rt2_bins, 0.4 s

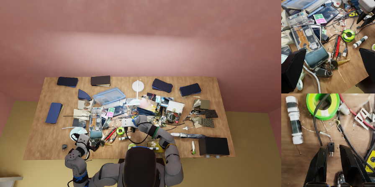R 268 75 27, -5 39 -92, 99 11 0, 19. L 166 270 169, 73 -34 -60, -39 -92 4, 82. Camera 11 16 1092, 43 1 -90, 4 -100 1

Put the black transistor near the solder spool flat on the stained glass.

0 128 128 123 128 128 128 200 128 128 128 128 128 128 0
